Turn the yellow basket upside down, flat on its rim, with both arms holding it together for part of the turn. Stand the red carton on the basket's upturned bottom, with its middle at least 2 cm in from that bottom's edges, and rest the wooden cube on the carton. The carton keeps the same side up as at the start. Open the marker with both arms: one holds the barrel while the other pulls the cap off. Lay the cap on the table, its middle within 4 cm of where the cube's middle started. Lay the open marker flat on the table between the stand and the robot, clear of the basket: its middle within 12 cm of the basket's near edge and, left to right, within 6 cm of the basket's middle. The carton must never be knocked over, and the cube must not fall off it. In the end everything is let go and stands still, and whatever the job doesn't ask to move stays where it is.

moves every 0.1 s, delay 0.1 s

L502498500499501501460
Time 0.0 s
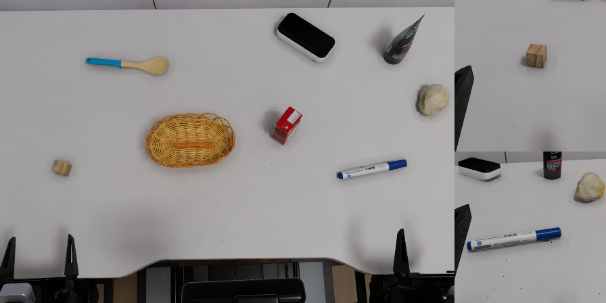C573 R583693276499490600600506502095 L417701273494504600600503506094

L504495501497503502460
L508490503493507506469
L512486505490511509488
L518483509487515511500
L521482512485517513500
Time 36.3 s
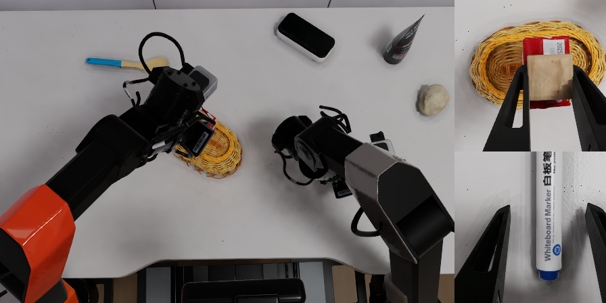C573 R565726309559580513520501402046 L486691323535582545578501438024

R500500500500500500460 L499500500500501499529
R500500500500500500467 L499500499499500500524
R500500500500500500486 L500499500500500500506
R500500500500500500486
R500500500500500500486
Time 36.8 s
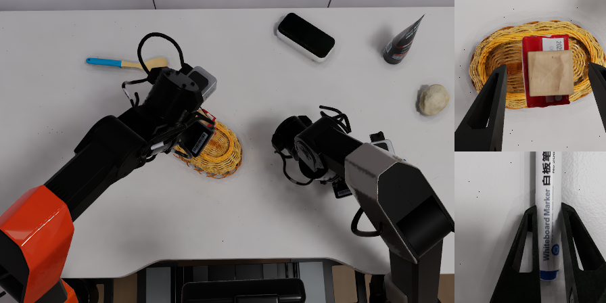C573 R565726309559580513520501402015 L486691323536582545578500438051

hold
R499492498 L498496498
R499484497499499500490 L496492495
R494466493497494502490 L491480489500501500500
R490452491495490505490 L487470484501502500500
R483456490494484508490 L487471483504507499500
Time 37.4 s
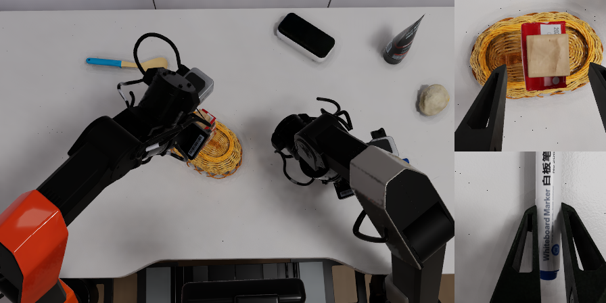C573 R563716306556582512527495404015 L483686319535583543577500437051

R479467489492480510490 L489477482506511499500
R476479489491476510490 L490491482508514500500
R475485490492474510490 L493501483510517500500
R475487491493473510490 L493506483512519500500
R475488492494472511490 L493507484513519500500
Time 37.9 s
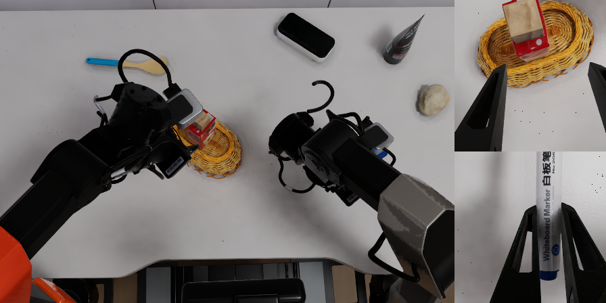C573 R551706300536592516566487426015 L481683311547577544556512418051

R475489493496472511490 L493507483513518500500
R475490494497472510490 L493508483513518500500
R474491494498470509490 L493508482514518500500
R474492495498470509490 L492508482515518500500
R475492495500470509490 L492509482516518500500
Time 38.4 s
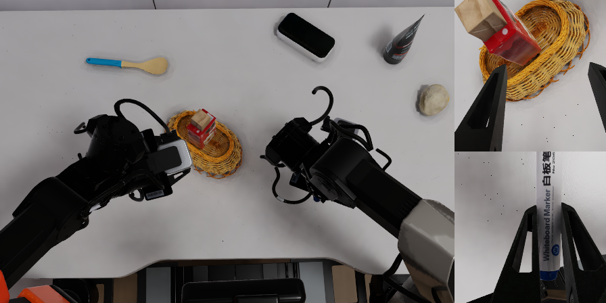C573 R540703297513597520594494467015 L479687305559569543529532410051

R476493496501469509490 L492509482517517500500
R475494496503468509490 L492510481517516501500
R476495497504469508490 L492510481517516501500
R476496497505469508490 L492509482517515500500
R476497497506469508490 L492509483516514500500
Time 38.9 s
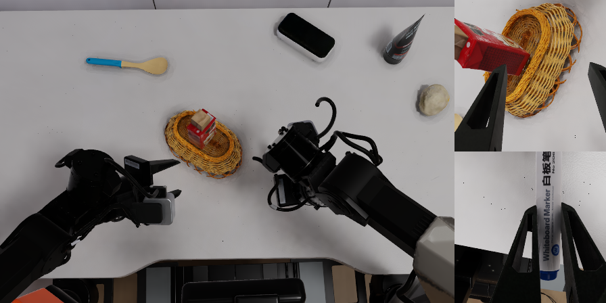C573 R525700295484596522595509530015 L476692295571557541497561421051

R476498498508469508490 L493507486512510500500
R477498498509468508490 L495505490509506500500
R477499499511468507490 L497502495505503500500
R477500500512469507490 L499501497
R477502500513469508490
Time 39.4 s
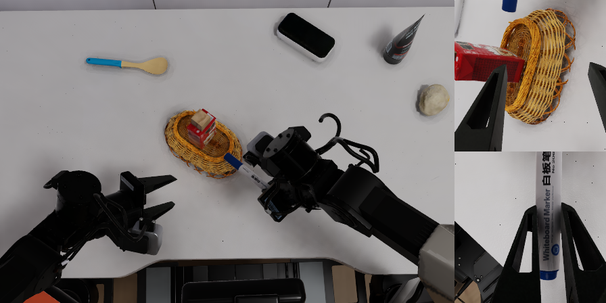C573 R512700294459589520560510579015 L475694291575552540488571430051

R478503501513470508490
R482503501513474507490
R484503502513477506490
R489503502509484504490
R494502502505491503490
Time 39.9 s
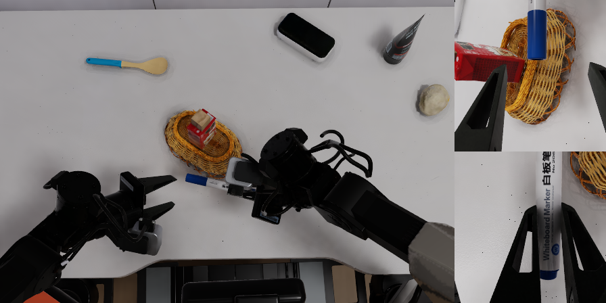C573 R502701293440579515518495598015 L475694291575552540488571430051

R498502502502496501490
R501501502
R502500503
R502500502
R502501502
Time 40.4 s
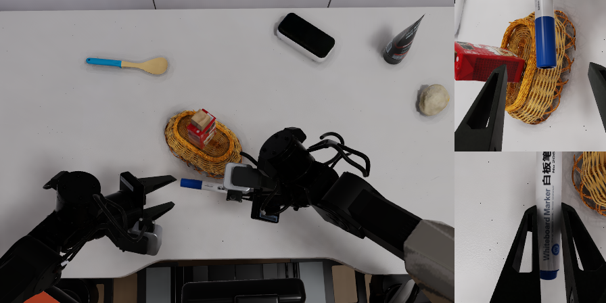C573 R502701293439578514514494599015 L475694291575552540488571430051

R502500502
hold
hold
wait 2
L502502502500500500489
L504504503500500500489
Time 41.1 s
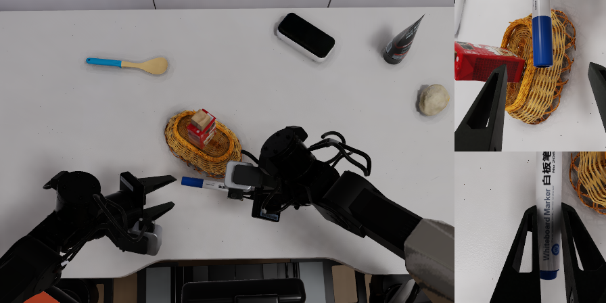C573 R502701294439578514515494599015 L475694291575552541489571431048

L510509507500500500493
L515515510
L518519511
L519521510
L514517508
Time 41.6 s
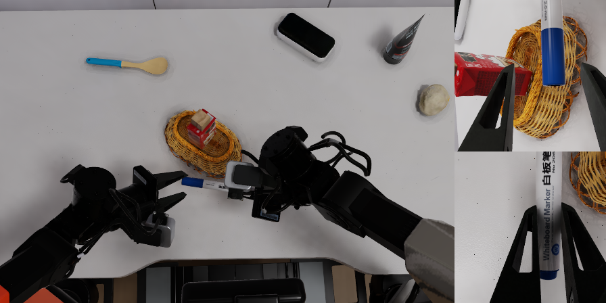C573 R502701294439578514515494599015 L480698296576550542489573432041

L509513505
L504508503
L502504501
L501502500
hold
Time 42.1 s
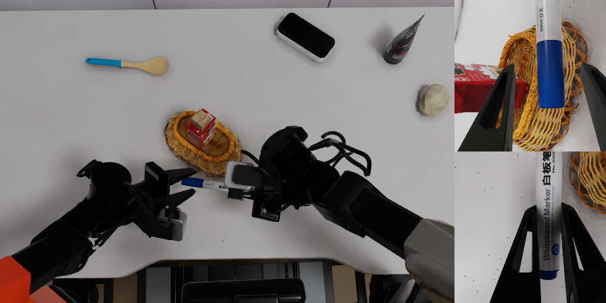C573 R502701294439578514515494599015 L483701298576551541488572431041

hold
hold
L500501500499500500460
L500500500499500500460
L500500500500500500473
L500500500500500500486
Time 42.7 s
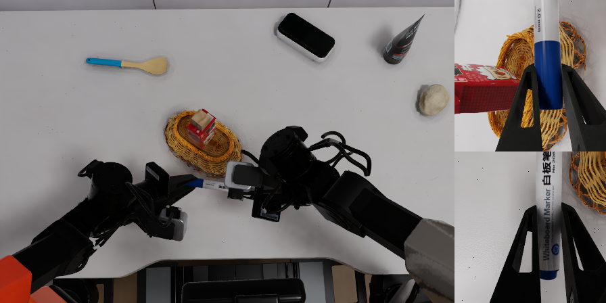C573 R502701294439578514515494599015 L483702298575552541488571431015

L500500500500500500486
L500500500500500500486
L498500500
L496500501
L490499502
L484499503
L476500505
R503502499 L471502506
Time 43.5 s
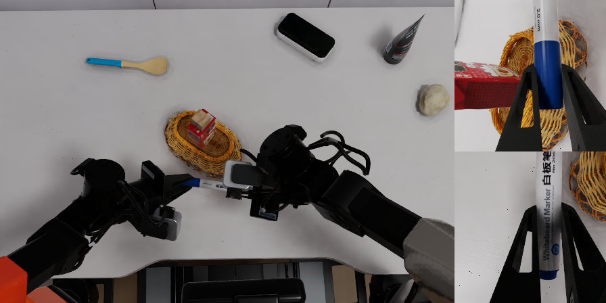C573 R500700294436576514513493599015 L481700297579549538487572432016

R506505498499502497490 L469505507499495502490
R505504498 L474504506499496502490
L485499504
R498498501 L490498502
R498498501 L495498501
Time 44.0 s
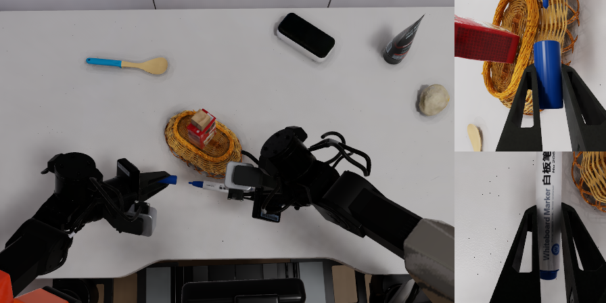C573 R502702294439578514514494599015 L470702299575553540488570430016

L498498501
hold
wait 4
L493499502499499499490
L486500504498497499490
R500501500 L474504508494490499490
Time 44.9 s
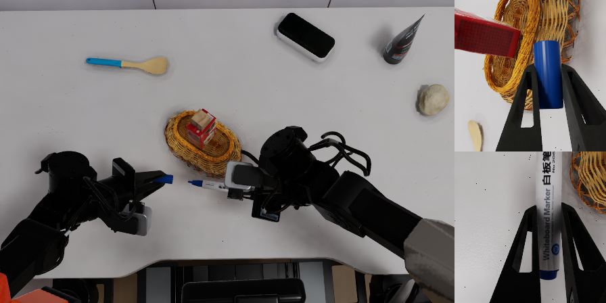C573 R502702294439578514515494599015 L468702300575552541490570429016

R499501500 L465507511490485498490
R497505499499499500490 L460510513485478496490
R494509498 L458513514482473495490
R490516497498498500490 L457514513483472494490
R487523495497497499490 L456516512482471494490
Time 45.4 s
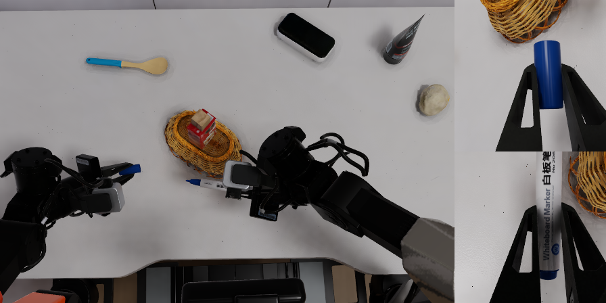C573 R500703294438577514514494599015 L450706305563557553523551417016

R485527496497497498490 L456517511482470493490
R484528494496497498490 L456517510483470492490
R485528494496497499490 L456518509483470491490
R486528494496497499490 L456519508483470490490
R489526495497498499490 L457521507484471490490
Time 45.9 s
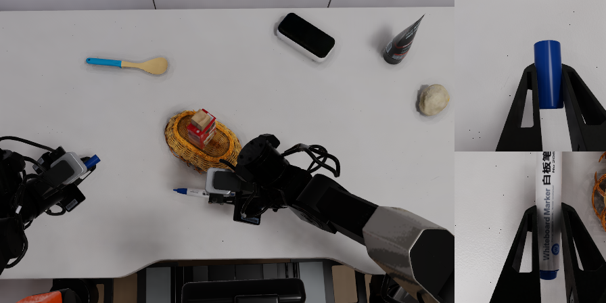C573 R493715293439579508511498599015 L429712309543565563570521431016

R492524496498498499490 L459523506485472490490
R496521497 L468526504488478492490
R498519497 L475528502491483494490
R500515497 L486525500494490496490
R500512497 L494522499496496498490
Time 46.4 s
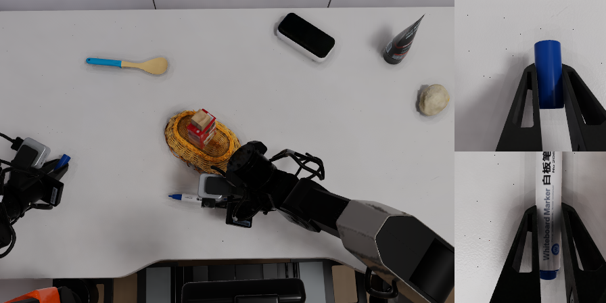C573 R491723292439579507510499600015 L414722311530570565590502457016

R500508498 L498515498
R499506498 L500511498
R499504498 L500506499
R500502498 L500504499
R500502498 L500503499
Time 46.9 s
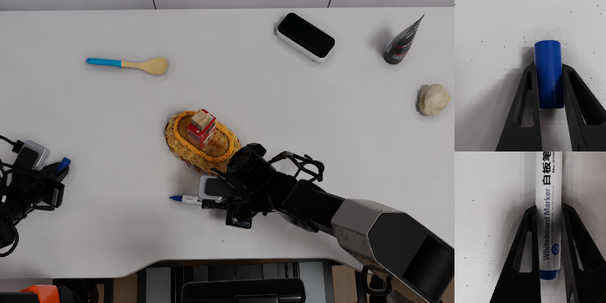C573 R491725292439579507510499600015 L414726311530571564591500458016

R500502498 L500502499
R500501498 L500502499
R499501498 L500502499
L500502499
hold
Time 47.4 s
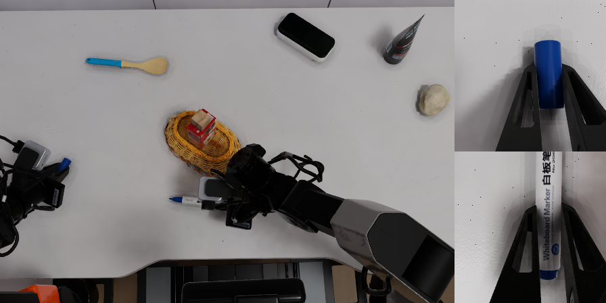C573 R491726292440580506509499600015 L414727310530571564591500458016

hold
R500500500500500500531 L500500500500500500531
R500500500500500500531 L500500500500500500531
R500500500500500500525 L500500500500500500524
R500500500500500500507 L500500500500500500506
hold
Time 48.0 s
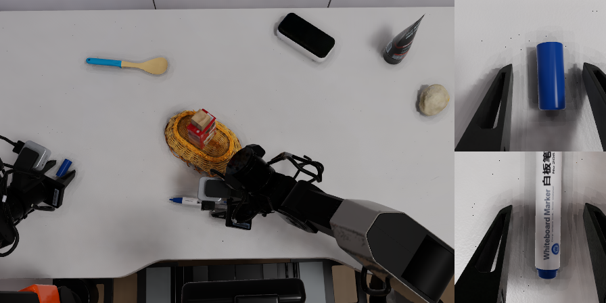C573 R491726292440580506509499600044 L414727310530571564591500458044

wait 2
R503495500 L500495497
R507491500 L500490495
R515478499 L500476489
R522467499 L499463487
R527455500 L498453485504500501500
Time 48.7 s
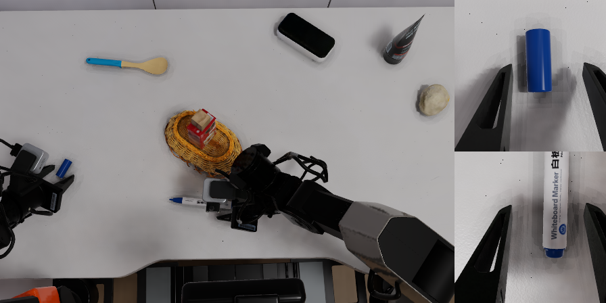C573 R496720290441581504508501600044 L414721306531573561591497458044

R530450500 L498450484504499501500
R529452500 L498460487503499501500
R526457500 L498471492504500502500
R519470501 L499486496
R513480502 L500493499
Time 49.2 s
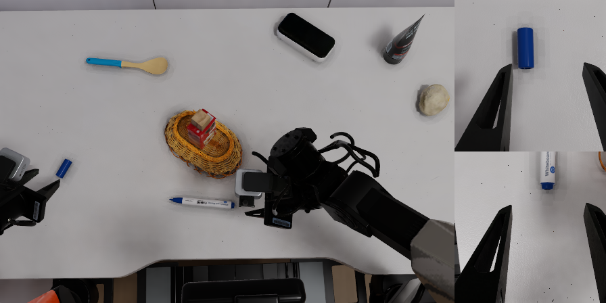C573 R508701289440580505508500600044 L414707300529571564591499458044

R507490502 L501497500
R503496501 L500497500
R502498501 L500498500
R502498501 L500498500
R501498501
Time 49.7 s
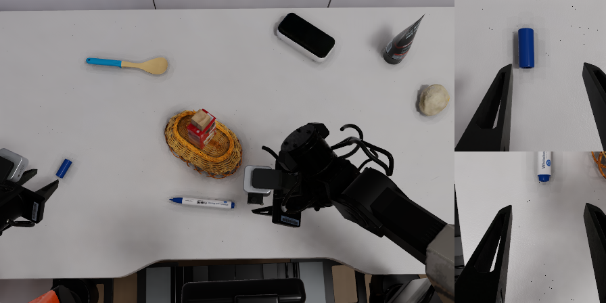C573 R510699289440580505509500600044 L414706300529571564591500458044

R501498501
R501498501
hold
hold
hold
hold
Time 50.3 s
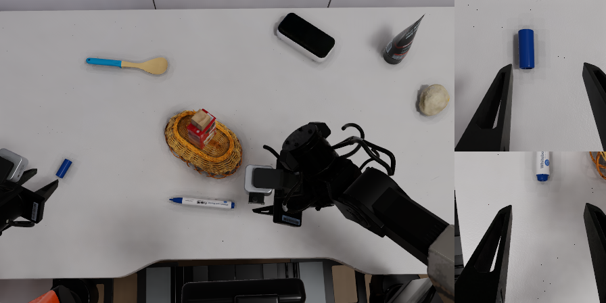C573 R510699289440580505509500600044 L414706300529571564591500458044

hold
hold
hold
hold
hold
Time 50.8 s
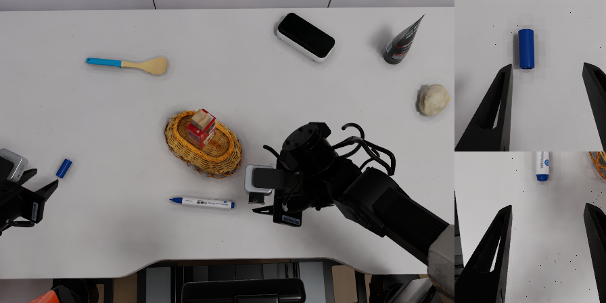C573 R510699289440580505509500600044 L414706300529571564591500458044

hold
hold
hold
hold
hold
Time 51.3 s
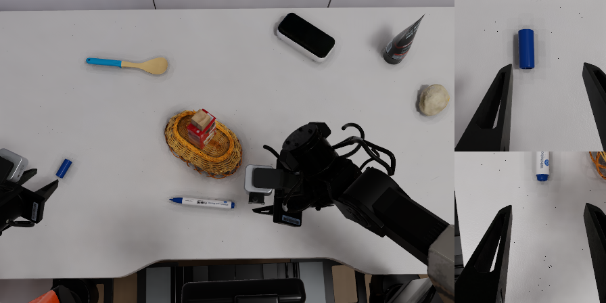C573 R510699289440580505509500600044 L414706300529571564591500458044

done
